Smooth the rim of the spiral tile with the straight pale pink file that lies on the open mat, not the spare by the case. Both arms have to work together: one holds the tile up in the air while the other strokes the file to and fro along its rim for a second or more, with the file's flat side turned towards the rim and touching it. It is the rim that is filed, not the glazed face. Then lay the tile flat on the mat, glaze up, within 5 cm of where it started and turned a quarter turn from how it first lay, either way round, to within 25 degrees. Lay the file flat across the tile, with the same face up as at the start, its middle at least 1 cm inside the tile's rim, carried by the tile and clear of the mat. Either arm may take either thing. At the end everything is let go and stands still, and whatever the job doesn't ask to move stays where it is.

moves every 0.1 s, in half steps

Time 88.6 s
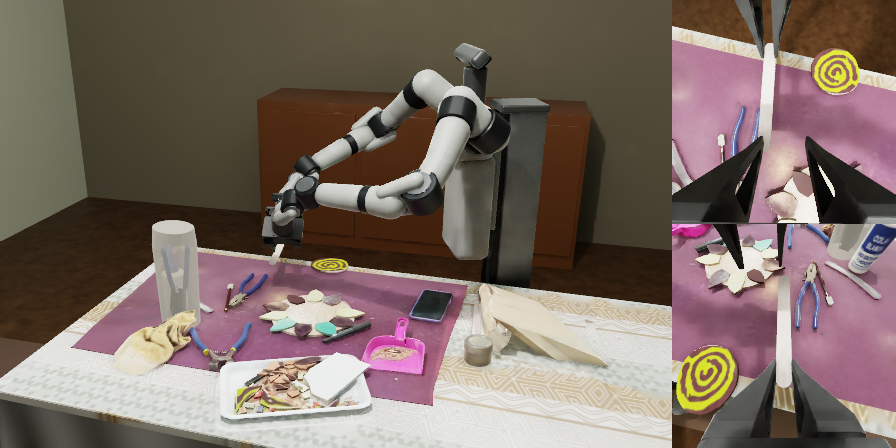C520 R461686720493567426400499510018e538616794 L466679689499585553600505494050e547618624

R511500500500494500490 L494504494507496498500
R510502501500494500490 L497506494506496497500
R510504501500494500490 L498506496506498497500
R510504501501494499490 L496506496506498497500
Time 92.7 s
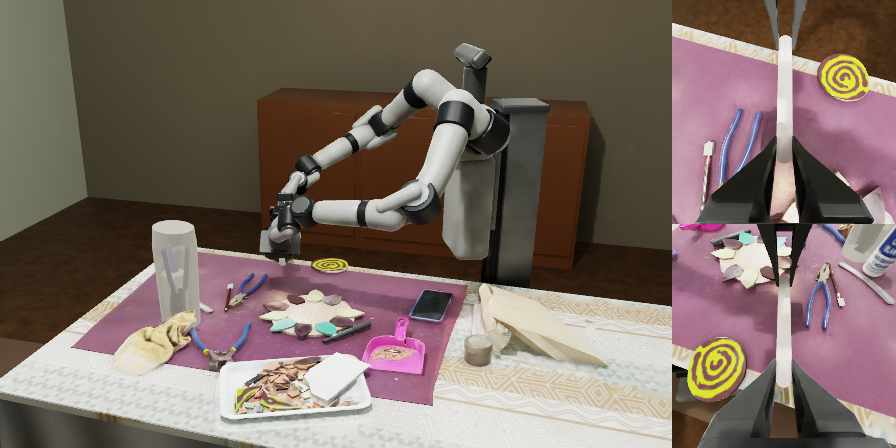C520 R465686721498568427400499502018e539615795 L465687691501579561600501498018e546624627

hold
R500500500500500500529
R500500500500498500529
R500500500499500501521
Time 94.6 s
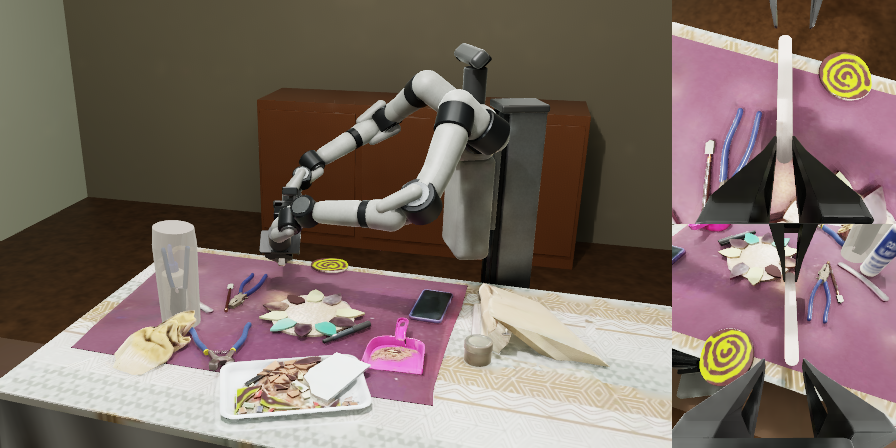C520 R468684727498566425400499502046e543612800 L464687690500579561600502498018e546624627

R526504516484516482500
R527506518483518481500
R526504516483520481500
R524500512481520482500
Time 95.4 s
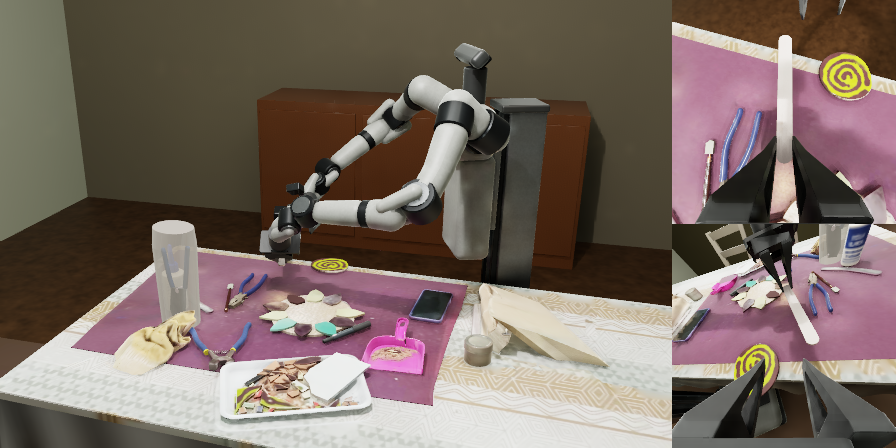C520 R477683732489545411407528525047e551611806 L464687690500579561600502498018e546624627

R533510509483518481505
R533510509483518481500
R530506506483518481500
R528508508483518481500
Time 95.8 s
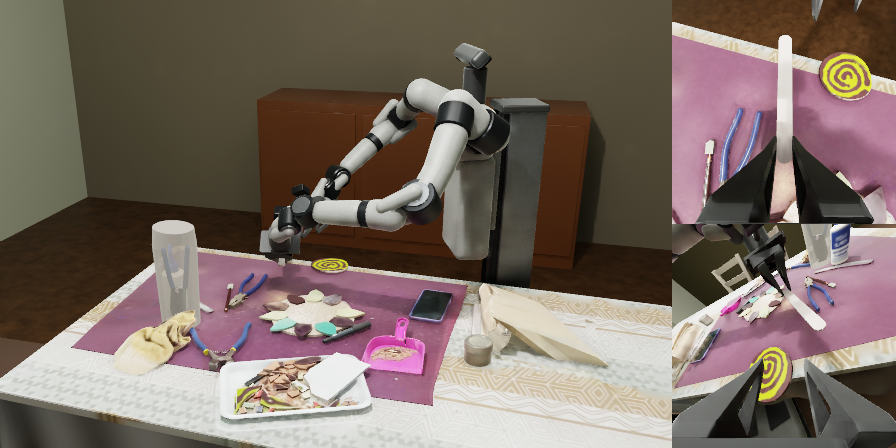C520 R481684733483536408415542532050e554611808 L464687690500579561600502498018e546624627

R530508506483518481500
R530510506481520479500
R530510506480520481500
R533510506481518482500
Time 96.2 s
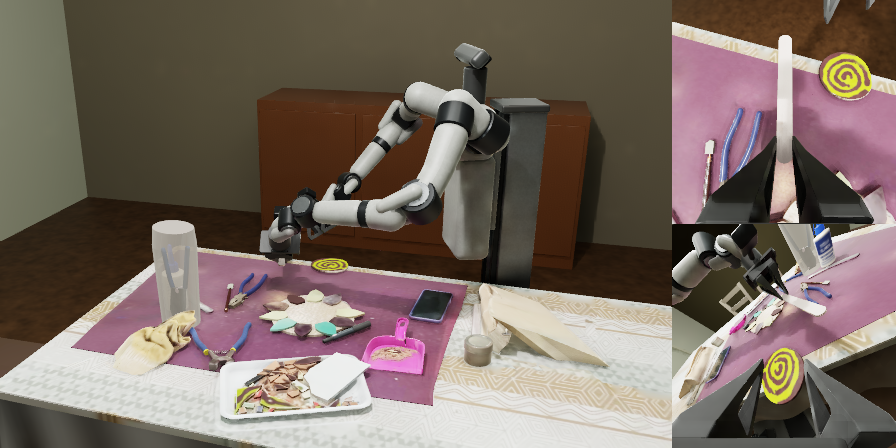C520 R487685735473524407428559536050e558611810 L464687690500579561600502498018e546624627

R533510506483518481500
R530508503483518481500
R530508503483518481500
R530510503483520481500
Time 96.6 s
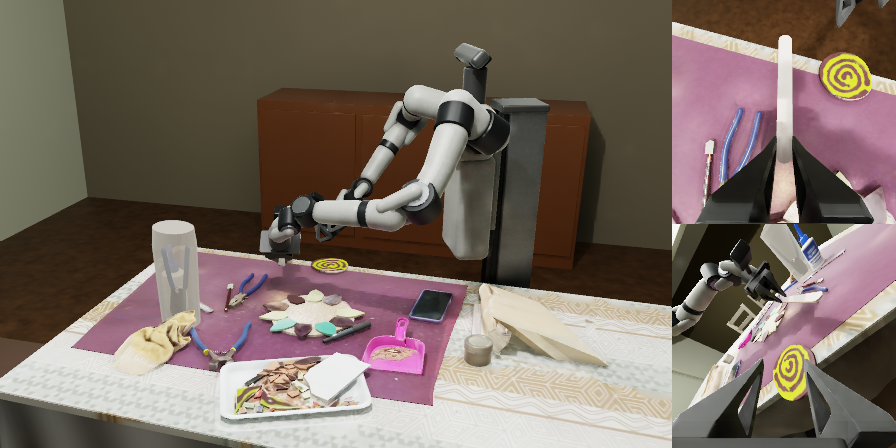C520 R492686736463516408441572536050e561612811 L464687690500579561600502498018e546624627

R528510505483520481500
R530512503480518481500
R528510502480518481500
R531508499480518481500
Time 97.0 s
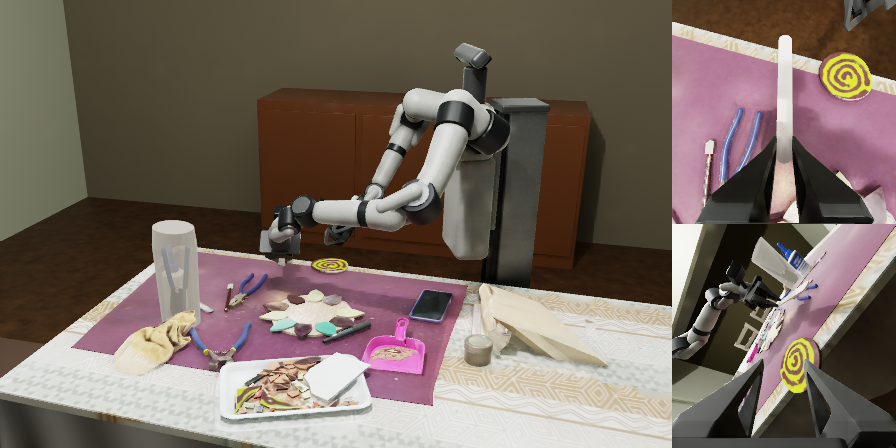C520 R496689737452510413457584533050e564613811 L464687690500579561600502498018e546624627

R531508499480518481500
R530508498480518484505
R530510498480516484505
R520506497487510488500
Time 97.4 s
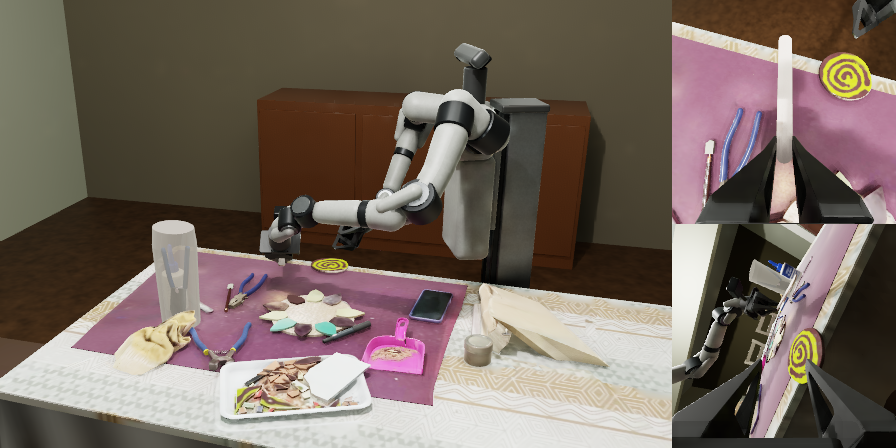C520 R501691737442505419471592526054e567614812 L464687690500579561600502498018e546624627

R517504500490510490500
R514502500487512490500
R521508498486510489500
R520508497486510489500
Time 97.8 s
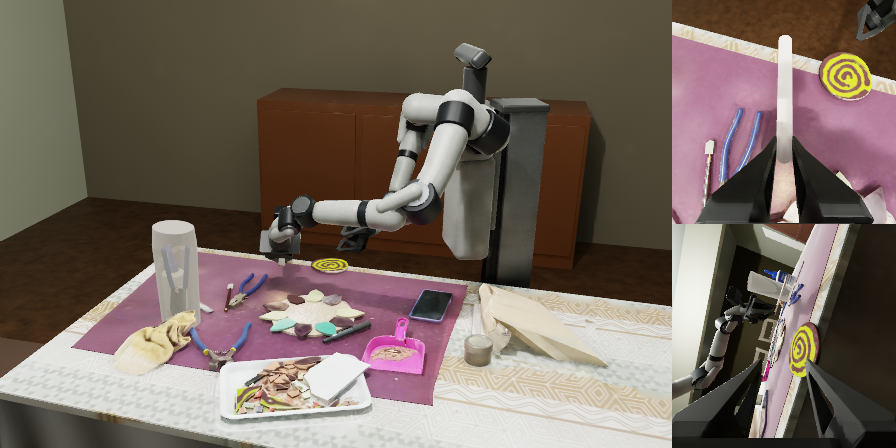C520 R504692737436504423480596521054e568615812 L464687690500579561600502498018e546624627

R515504495487510490500
R515504493487510490500
R514504494488508492500
R513504495490506493500
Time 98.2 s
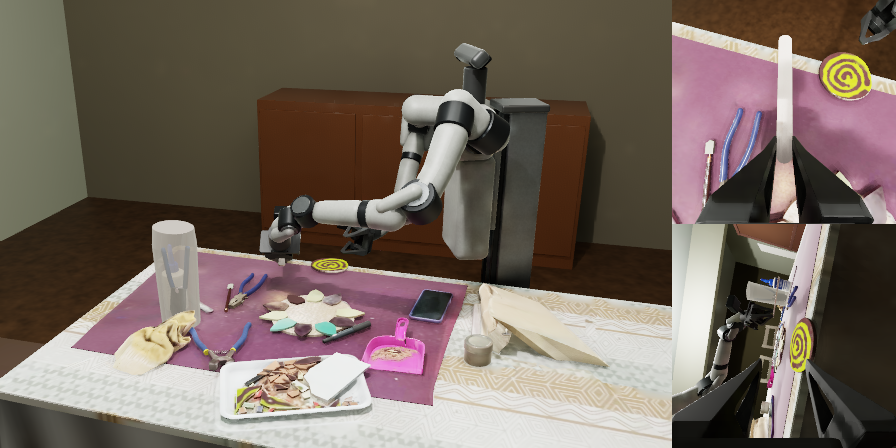C520 R506694738431503428488598516054e569617812 L464687690500579561600502498018e546624627

R510504493490506493500
R508504491490508493500
R510502493490506493500
R510502493491506495500
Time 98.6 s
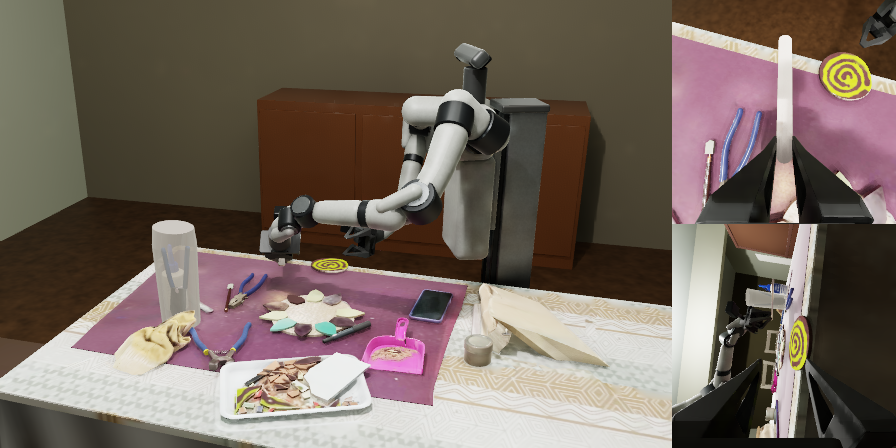C520 R507695737428503431493599512054e570618811 L464687690500579561600502498018e546624627

R508502494493506496500
R508502491491506495500
R505504491490506493500
R504504490489506495500
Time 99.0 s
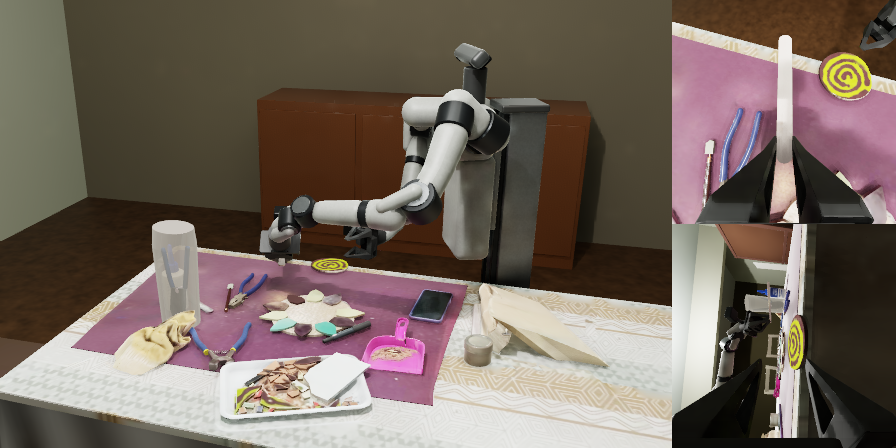C520 R508697737425504434497600508054e571620811 L464687690500579561600502498018e546624627

R504504490489506495500
R505506491490506493500
R503504494491506495500
R503500494494502497500
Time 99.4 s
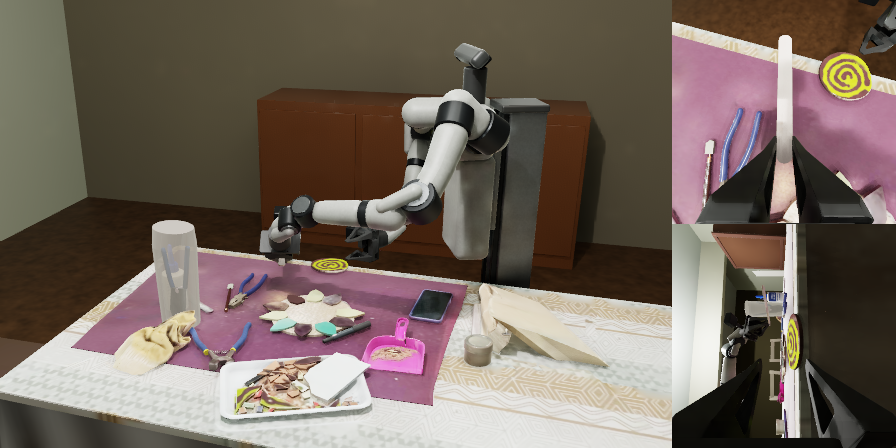C520 R508698736422504437502600504054e571622811 L464687690500579561600502498018e546624627

R503498494e510508501
R501496496e510506501
R506498497
R507502498
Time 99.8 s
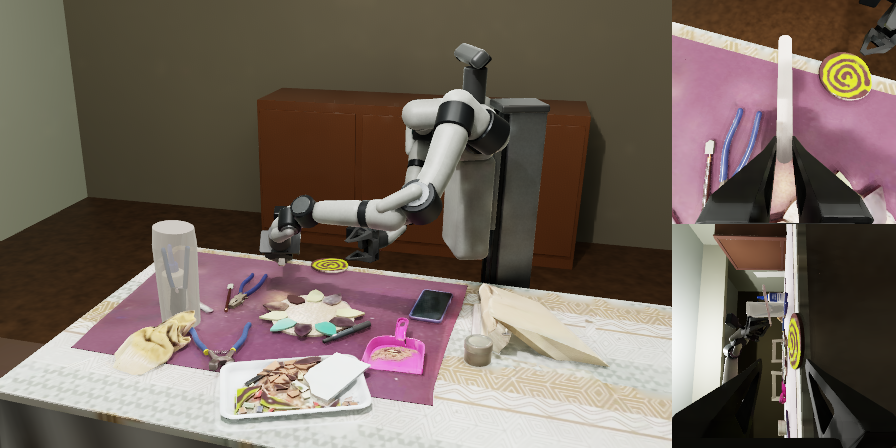C520 R508698736422503438502600502054e572623811 L464687690500579561600502498018e546624627

hold
hold
hold
hold
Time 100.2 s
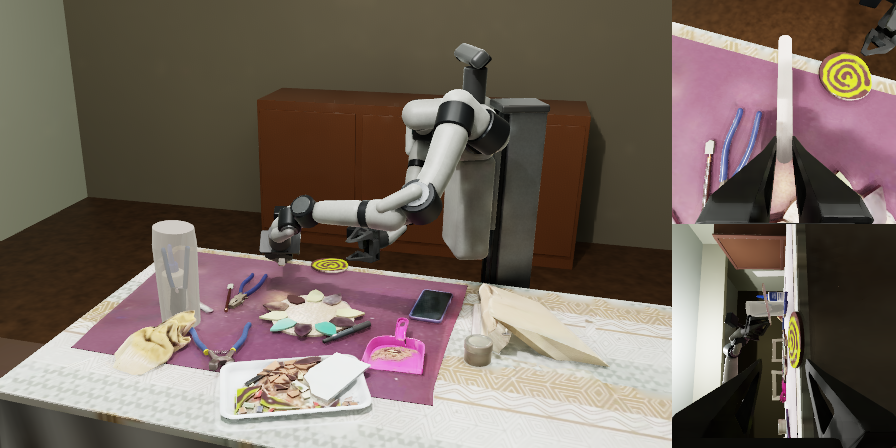C520 R508698735422503437502600502054e572623811 L464687690500579561600502498018e546624627

hold
hold
hold
R493504496
R488510492
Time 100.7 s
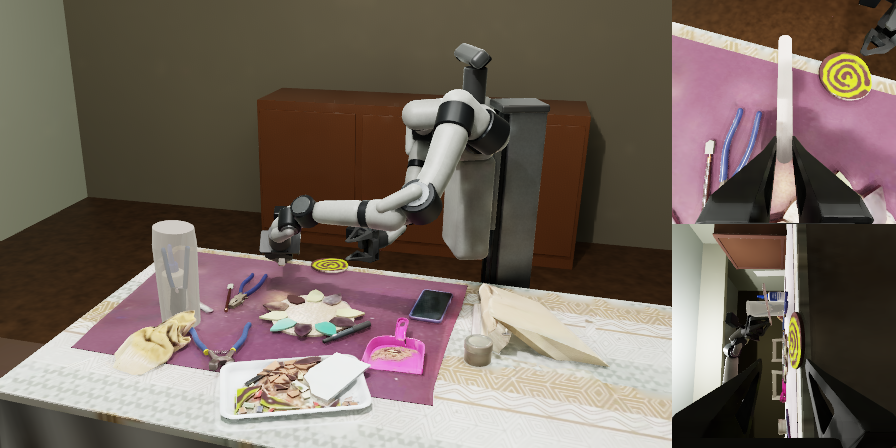C520 R508698735422503437502600502054e572623810 L464687690500579561600502498018e546624627

R484514488500502500494
R486516489500502500494
R484514488501500501492
R486514489
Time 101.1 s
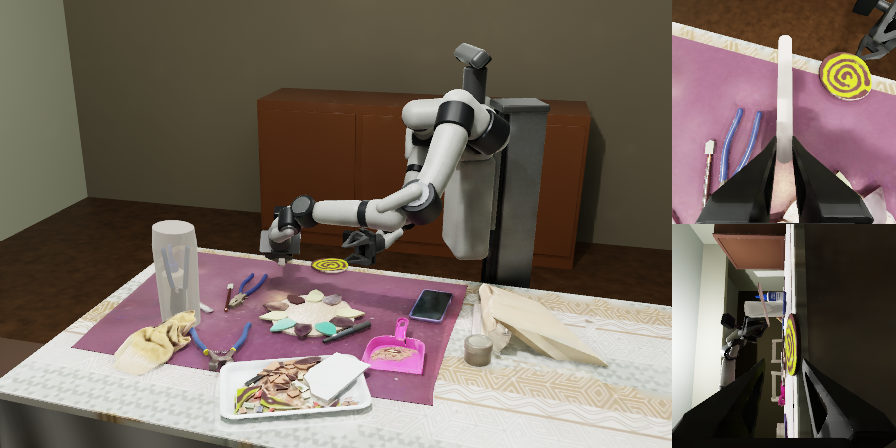C520 R505700732422502437502600502045e572627809 L464687690500579561600502498018e546624627

R490510493
R489508495e510518496
R487508493e510520496
R494510492
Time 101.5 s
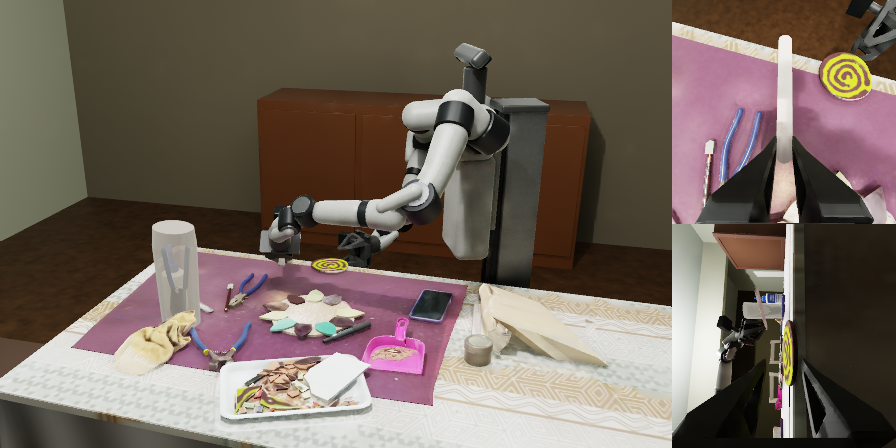C520 R502701732422502438500600503044e573630808 L464687690500579561600502498018e546624627

R500508486497500497491
R494508492499500499491
R491508495
R490506496
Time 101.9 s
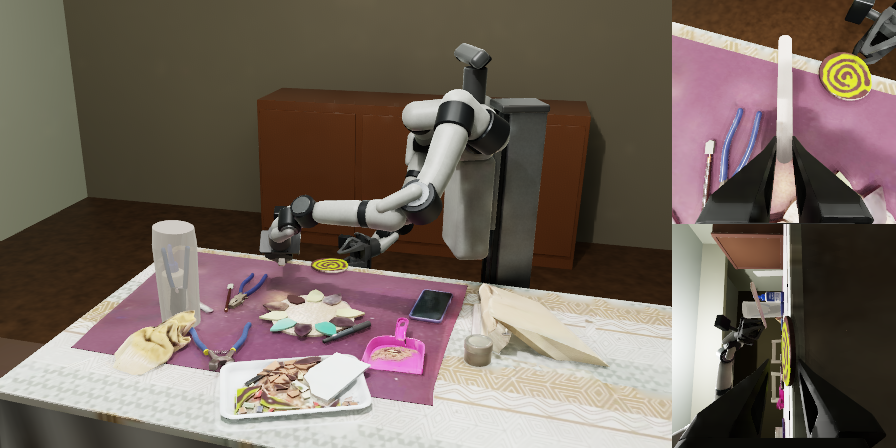C520 R502702730422502437502600501034e574632807 L464687690500579561600502498018e546624627

R493504496
R491504497
R489504497e510514496
R487504496e510516496
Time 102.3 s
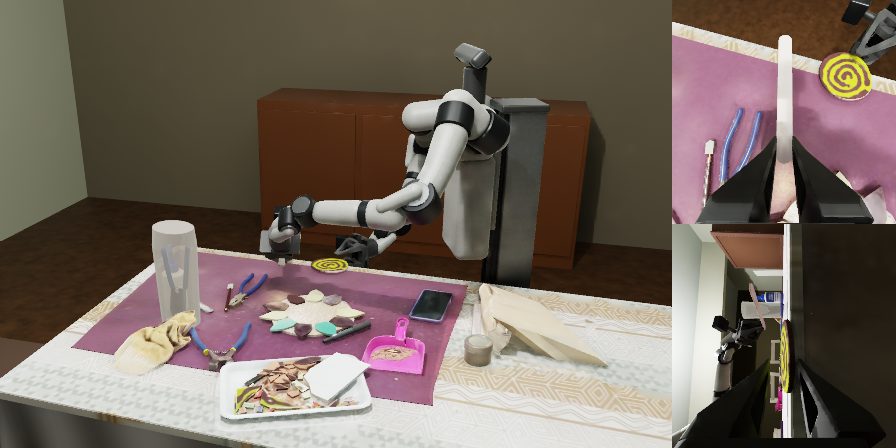C520 R499703730422502437501600503034e574634806 L464687690500579561600502498018e546624627

R496506493
R501506487
R500500494501500499478
R500494497501500499478
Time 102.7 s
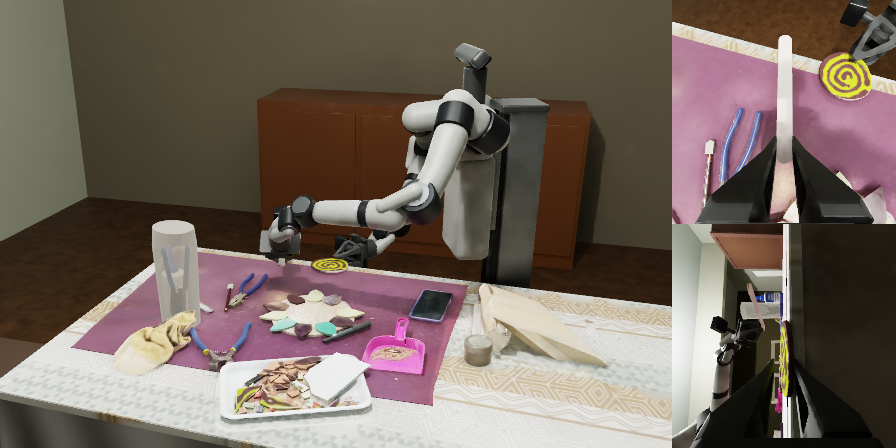C520 R499703728422502437501600502017e575635806 L464687690500579561600502498018e546624627

R501492499500500500477
R500494500500502500489
hold
R501498499499500499495
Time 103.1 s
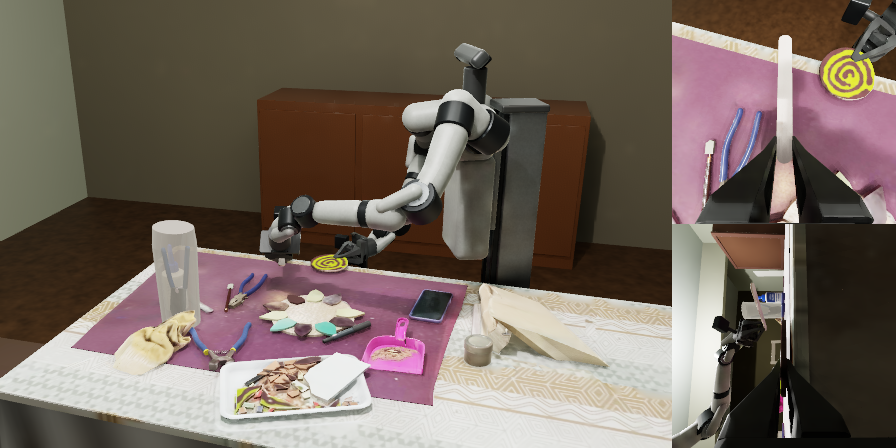C520 R499702728422502437501600502006e575634806 L464687690500579561600502498018e546624627

R501500499499500499495
hold
hold
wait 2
R500492500 L500488500
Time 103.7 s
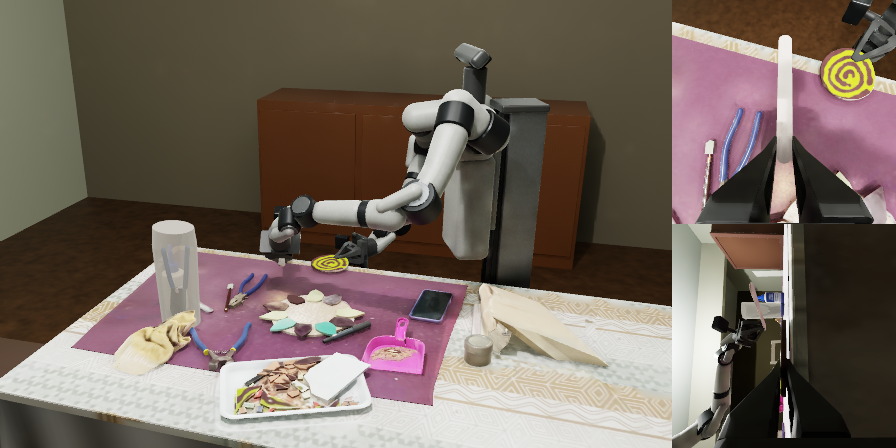C520 R499702728422503438502600502006e574634806 L464687690500579561600502498018e546624627

R500486500 L500478500
R494480497 L501472499
R489480497 L501472496
R489480495506496506495 L500470494
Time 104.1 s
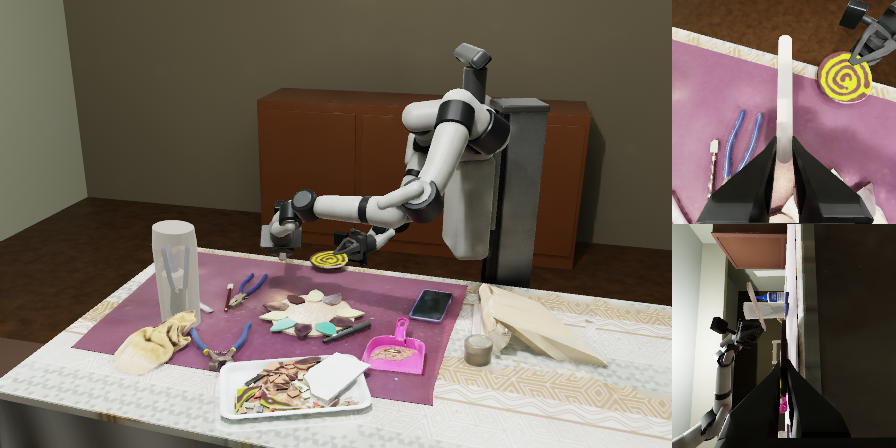C520 R499698727422502437502600501006e574632807 L465683691499579561600502499018e547623625

R490480493510492512495 L503472494
R490480493515488522495 L504472493
R491480492516484526495 L504472493
R489482495519482529495 L505472491
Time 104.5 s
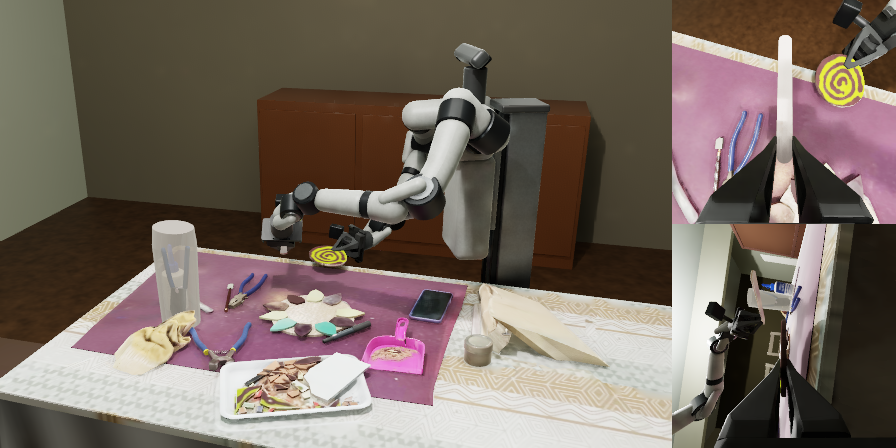C520 R498694725429498430487598511006e572631807 L466677690500579561600502499018e548620623

R486480495518482531495 L505470491
R481476493518482531495 L505472489
R481476493518482531495 L505472486
R483478495518482531495 L505472486
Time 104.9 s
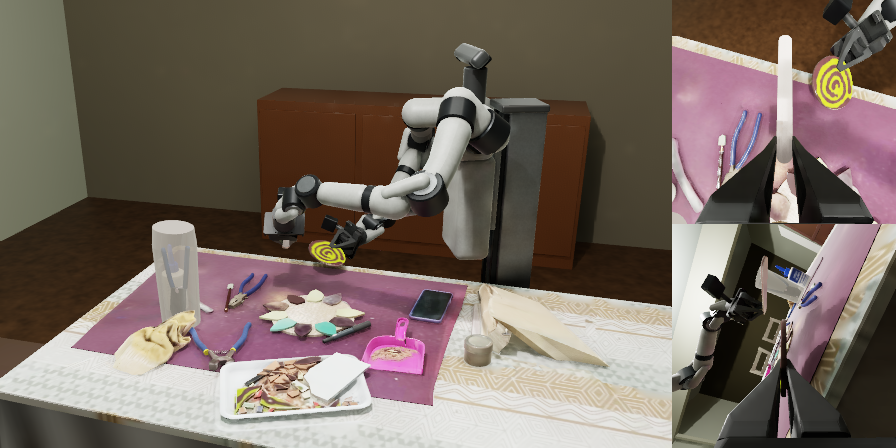C520 R496690723440495420465591521006e569630807 L468673688500579561600501498018e549617620

R484478493518482531495 L507472484
R483478492518482531495 L509474484
R481478493516482532495 L509474484
R481478493516482532495 L509476481
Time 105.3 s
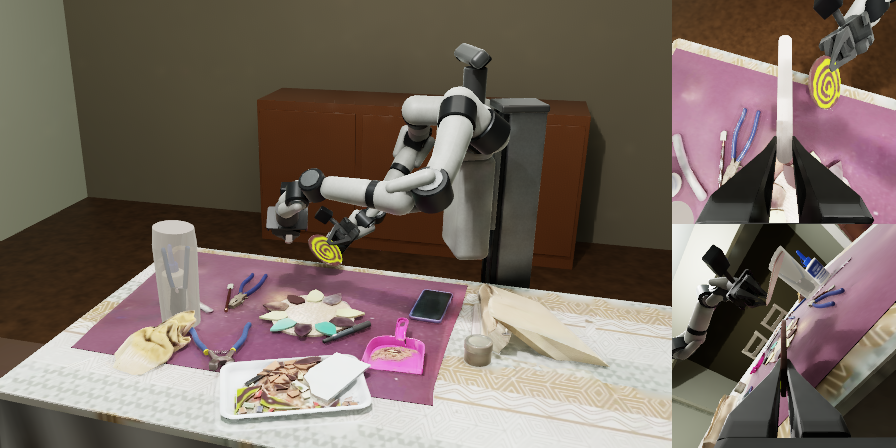C520 R494687721452495412444579525006e566629807 L470668686500579561600501498018e551614618

R484480493518482531495 L509476481
R483478492518482531495 L512478481
R481478493518482531495 L512480481
R480478492518482531495 L512480478
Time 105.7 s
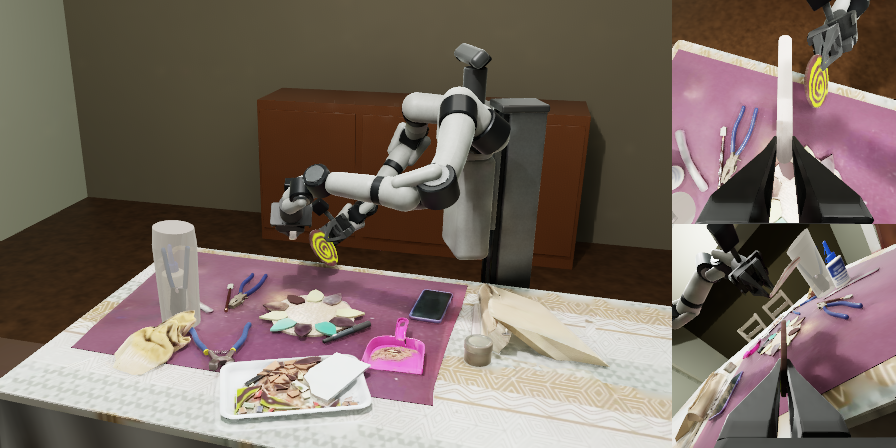C520 R492684719464497407428564526006e564627807 L472665683500579561600501498018e554612615

R480480492518482531495 L512482478
R483482492516482529495 L514482480
R483484492516482529495 L514484483
R487488496510488518495 L507490487
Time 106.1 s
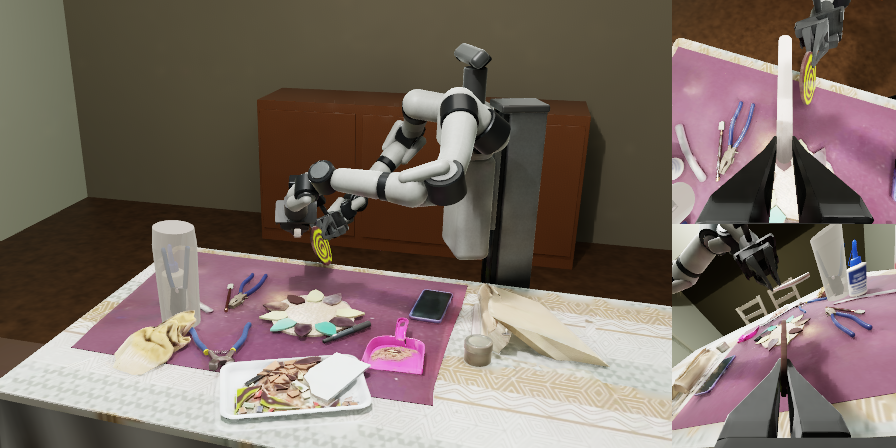C520 R490680717477504403413544522006e560626806 L476663679500579561600501499018e557608612

R486488498509490517495 L507492487500498500490
R489490495512488520495 L510490490
R486488495512488520495 L510490487
R484488496510488518495 L505492486
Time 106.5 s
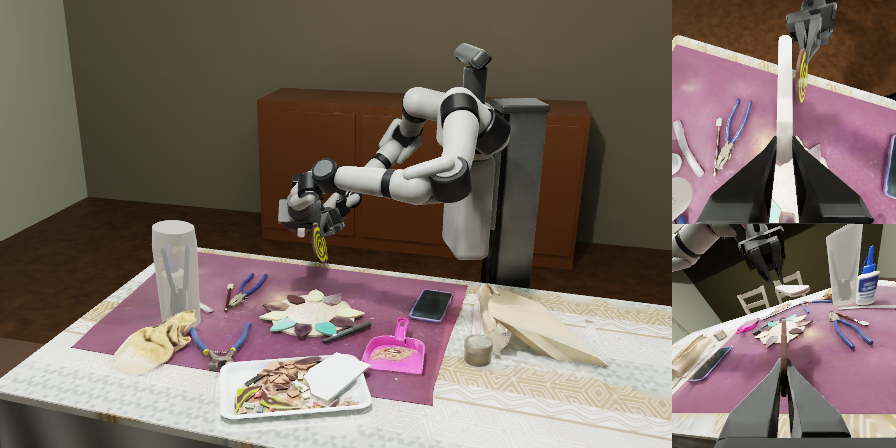C520 R488678715484508402407531518006e558625805 L478661677501579561600500499018e559606610

R486492498509490517495 L505492489
R487492496509492517495 L505492491
R490492496509492514495 L504494493
R489492500504496510495 L500494494
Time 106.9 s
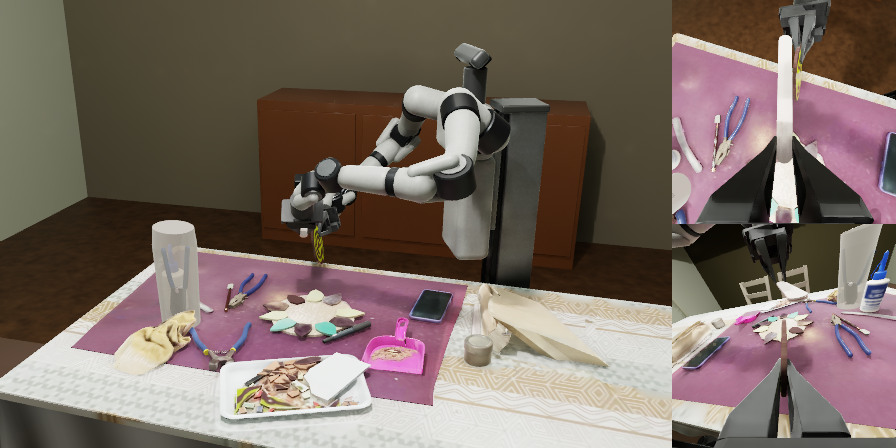C520 R487677714489513401403522514006e556625805 L480661675501580561600500499018e561604609

R489494500504496510495 L500496497
R492496500506494511495 L501494496
R490492499506492511495 L503494494
R487490499506492511495 L503496494
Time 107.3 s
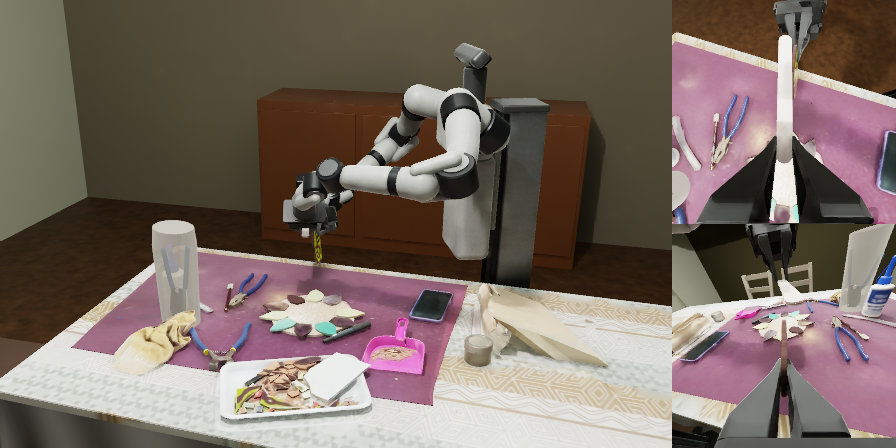C520 R486677714492516402402515510006e555624804 L481660674501580561600500499018e563604608

R487492499507494513495 L501496496
R489494497506496511495 L501496496
R489494497506494511495 L503496497
R487494496507494513495 L503498500
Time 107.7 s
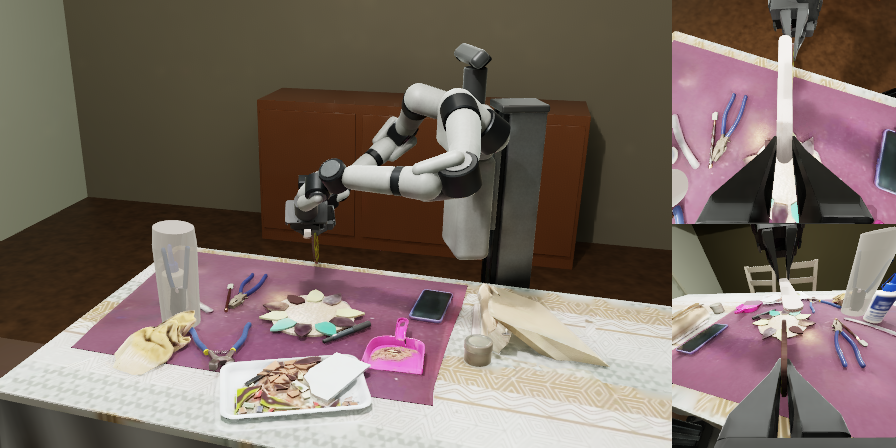C520 R486676713496520402401508506006e554624804 L482660673501580561600500500018e564603607

R486492498507494513495 L503500500
R487492499506494514495 L506502500
R487494499506492514495 L506502500
R489496500504494510495
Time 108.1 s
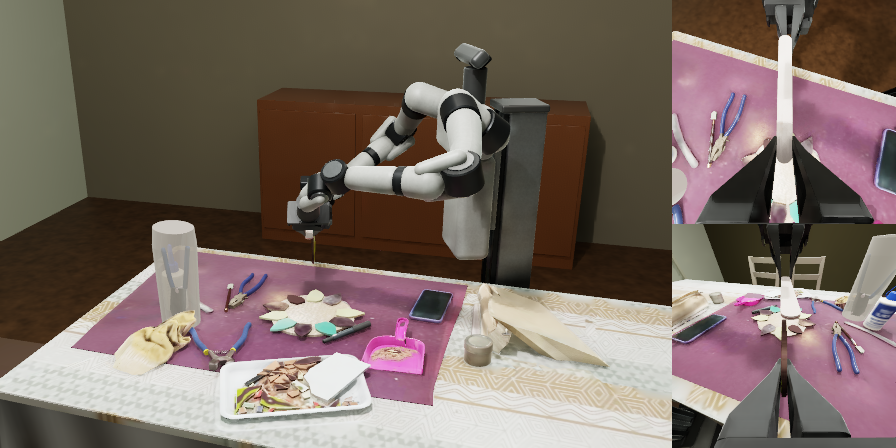C520 R485676712499525403400500501006e553624803 L483661672500580561600500500018e565602607

R492494500
R494496503 L499498504
R494498503 L499498504
R494498503
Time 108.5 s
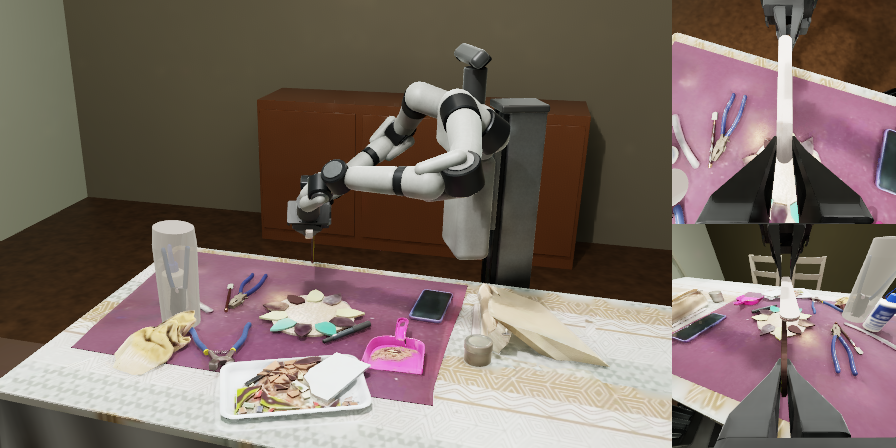C520 R484675712499525403400499501006e552624803 L483661673500579561600501499018e565602607

R494498503
R496498502
hold
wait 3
L503512500
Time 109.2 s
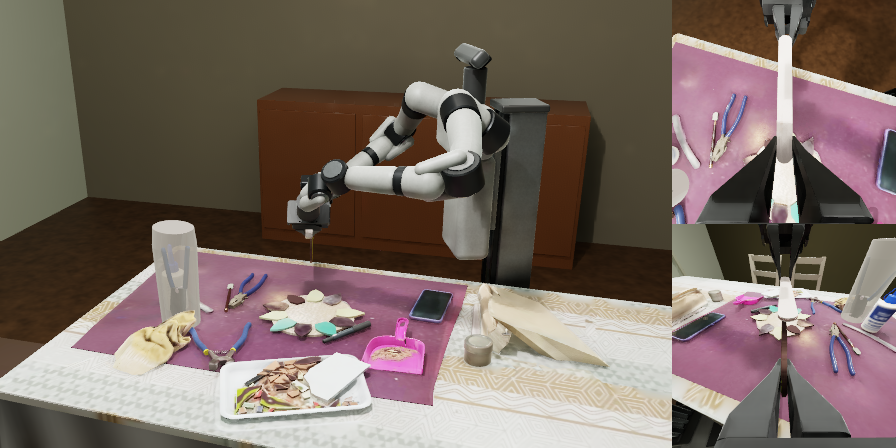C520 R483675712499525403400498501006e552624803 L483661673499579561600501499018e565602607

L504524501499500501490
L506528500494500500490
L501520499492500500490
L496508507493500502490
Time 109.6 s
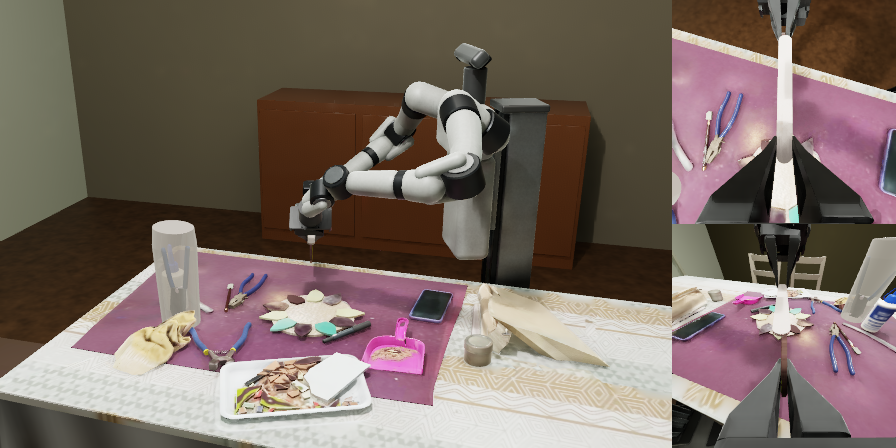C520 R483675713499525403400498501006e552624803 L484665673500580560600501499018e565604607

L496504518492500500490
L499504533492500500490
L497500544493500502490
L497500538493500502490
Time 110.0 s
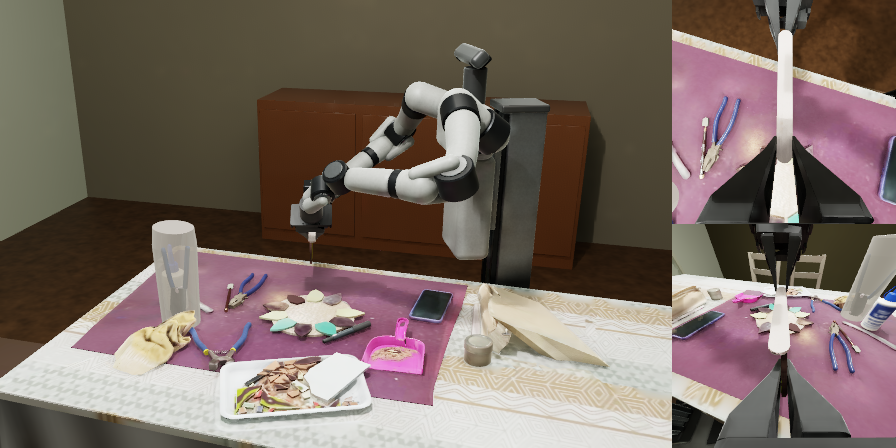C520 R483676713499526403400498501006e552624803 L485666680500582557600501499018e562605609

L495500528490500502490
L496500502490498502490
L497500483492500500490
L495502459492498500490
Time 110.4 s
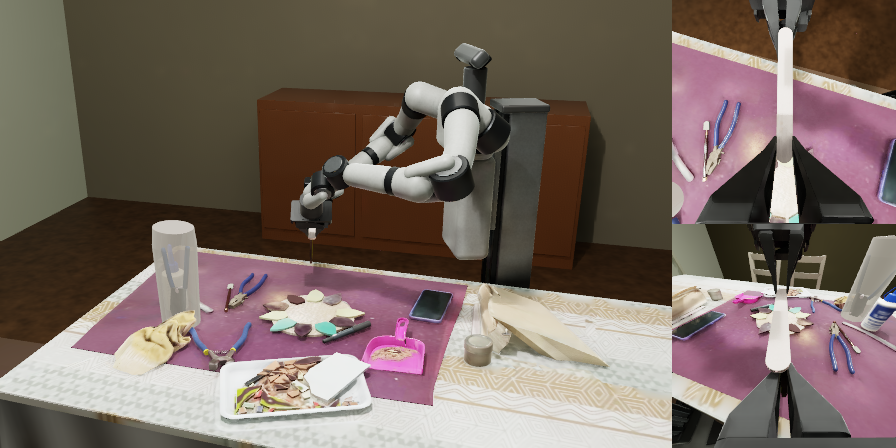C520 R483676713499526403400498501006e552624803 L485665682499584554600502499018e560605610

L494502445490498502490
L496504446490498499490
L495504453490498499490
L492502479489498500490
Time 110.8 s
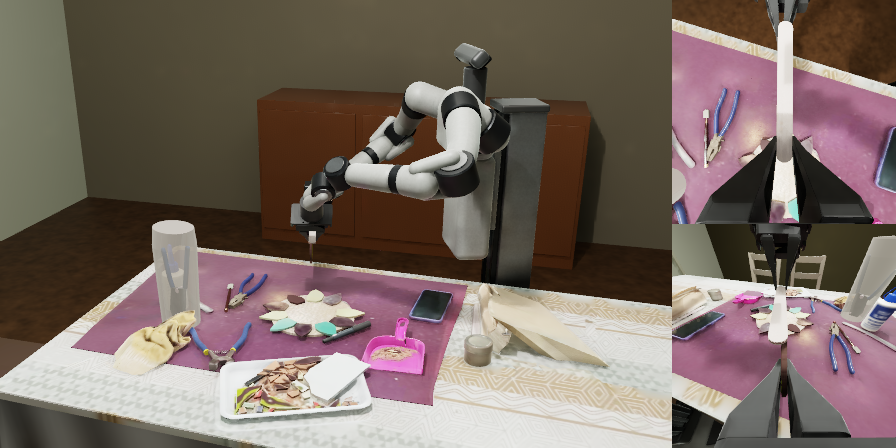C520 R483676713499526403400498501006e552624803 L485666676499587550600502499018e562603609

L494502497489498500490
L498502523490500499490
L501502542493500499490
L501500542493502499490
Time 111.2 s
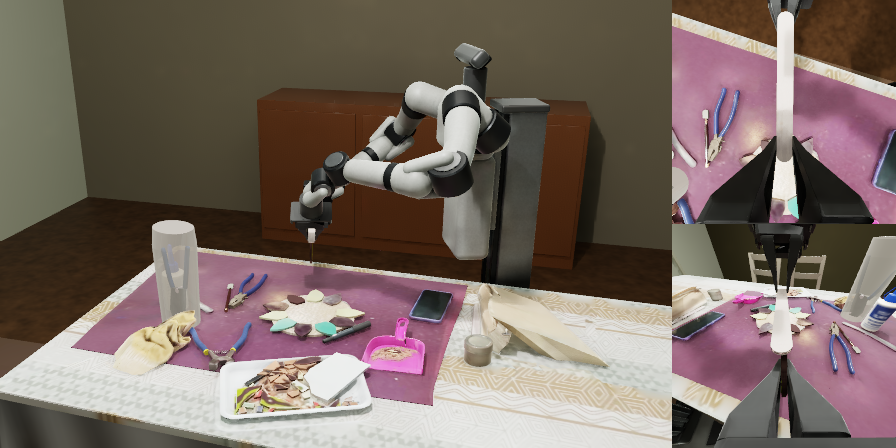C520 R483676713499526403400498501006e552624803 L485666680499589545600501499018e559603611

L499498530492502500490
L496498502492500500490
L497498483492500500490
L496500460492498500490
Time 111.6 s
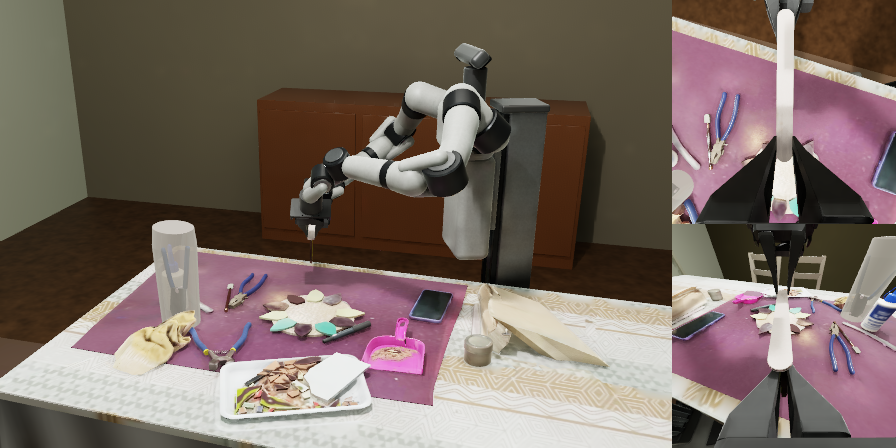C520 R483675713499526403400498501006e552624803 L484666683499590543600502498018e557604612

L497500445490498499490
L499502449490498499490
L496500458492498500490
L495500482492500500490
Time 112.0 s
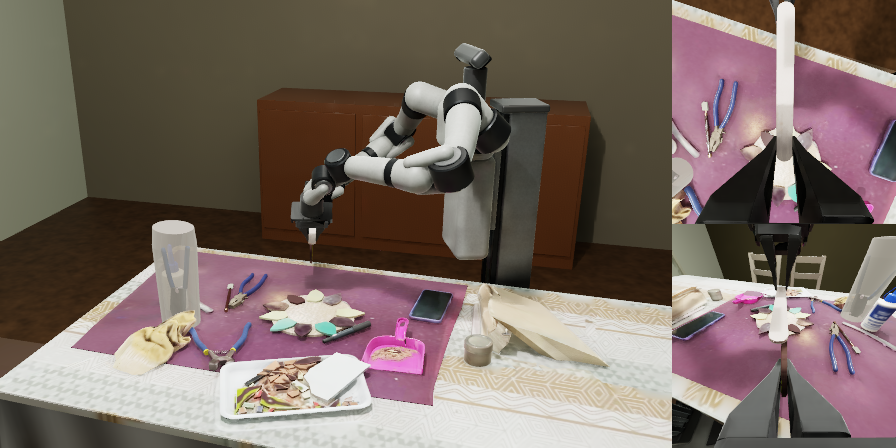C520 R483675713499526403400498501006e552624803 L485666675499592538600502499018e559601611

L494500500490500499490
L496500524490498499490
L500502541493498499490
L498502537492500500490
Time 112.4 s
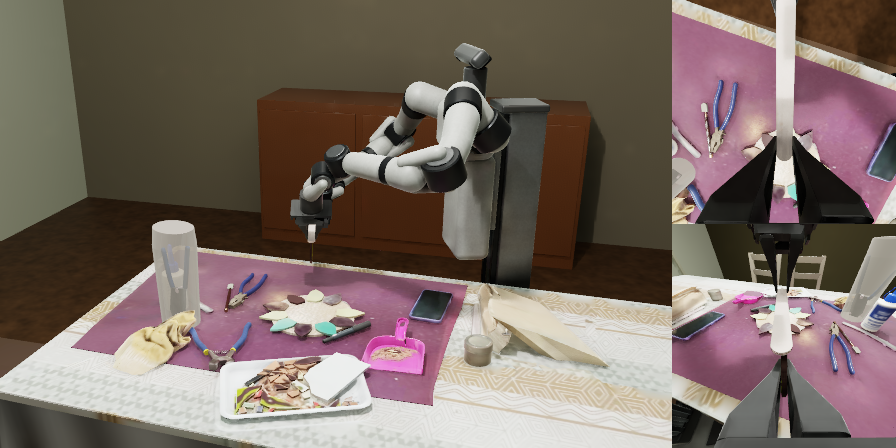C520 R483675713499526403400498501006e552624803 L484666680499594534600501499018e556601613

L497498530492500500490
L496498504492500500490
L497498480492500500490
L496500458492498500490
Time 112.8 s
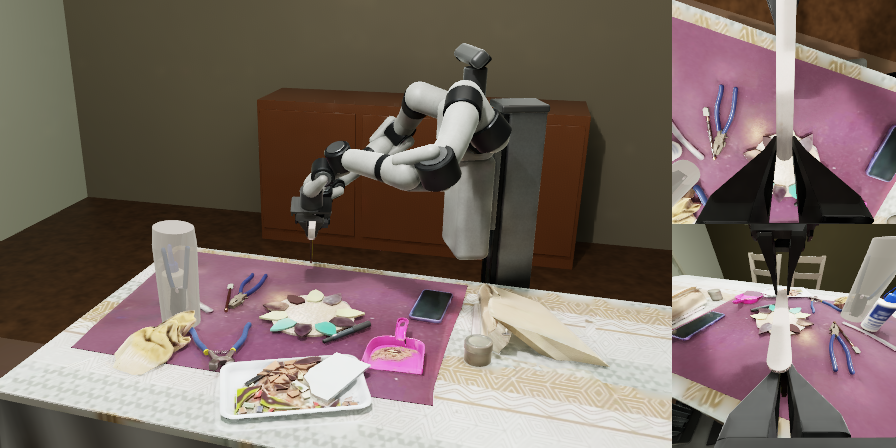C520 R483675713499526403400498501006e552624803 L484666682499595530600502498018e554601614

L497500445492498500490
L497502448490498499490
L496500458490498499490
L495484462494498500490
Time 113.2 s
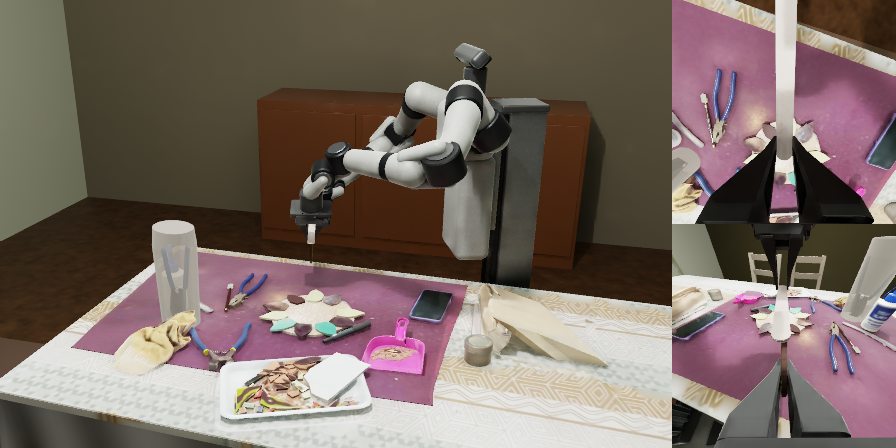C520 R483675713499526403400498501006e552624803 L484666674499596526600502499018e557598612

L498470459
L496472452
L496478460
L501488465
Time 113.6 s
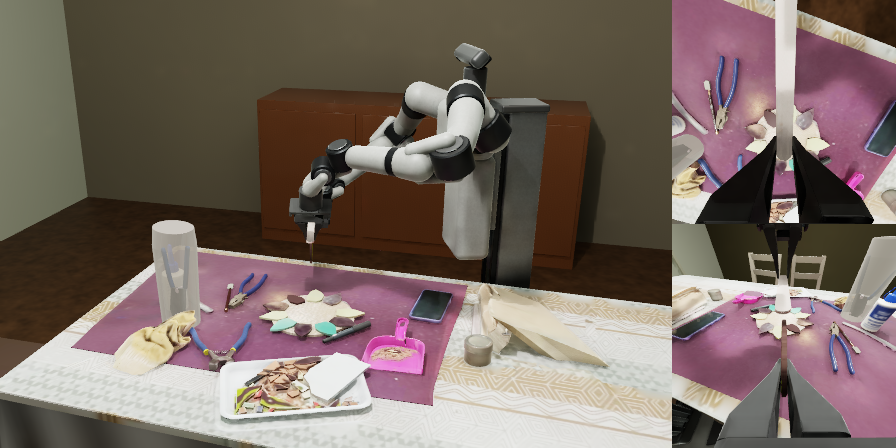C520 R483675713499526403400498501006e552624803 L484662667498597525600502499018e560595610

L499492477
L498494479
L499496480
L498496476
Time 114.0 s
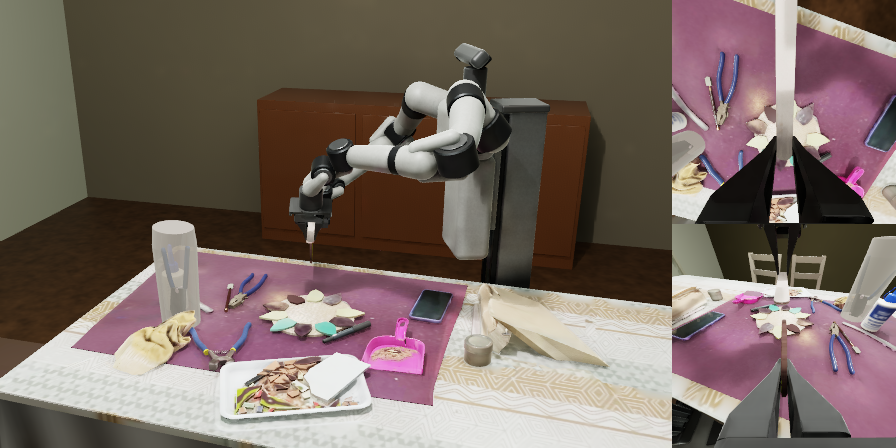C520 R483675713499526403400498501006e552624803 L484661664498597525600503498018e562593609

L498498479
L497498480
L497498480
L498498482
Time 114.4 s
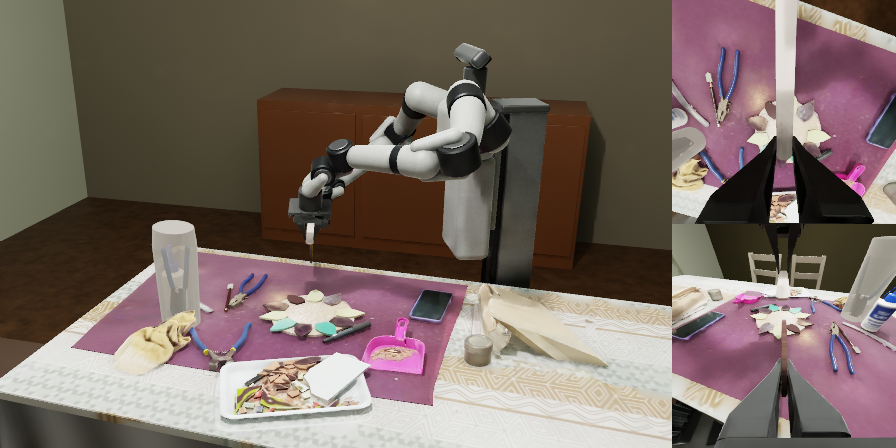C520 R483675713499526403400498501006e552624803 L484661661497597525600503499018e563592609

L500498483
L498498484
L498500487
L498500490
